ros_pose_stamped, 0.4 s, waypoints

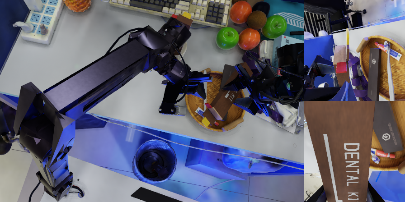R 377 -62 154, 5 49 -87, -35 -81 -48, 44. L 333 13 177, -10 -82 -56, 9 55 -83, 0. Camera 80 120 755, 32 2 -95, 32 -94 8
right_pose: {position: {x: 0.3766, y: -0.0624, z: 0.1537}, orientation: {x: -0.950, y: 0.177, z: 0.022, w: 0.256}}
right_gripper: {position: 0.0437}
left_pose: {position: {x: 0.3330, y: 0.0130, z: 0.1772}, orientation: {x: -0.061, y: -0.881, z: 0.469, w: 0.023}}
left_gripper: {position: 0.0000}

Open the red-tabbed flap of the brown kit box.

right_pose: {position: {x: 0.3765, y: -0.0623, z: 0.1538}, orientation: {x: -0.950, y: 0.178, z: 0.023, w: 0.255}}
right_gripper: {position: 0.0283}
left_pose: {position: {x: 0.3209, y: -0.0005, z: 0.1683}, orientation: {x: -0.061, y: -0.882, z: 0.467, w: 0.026}}
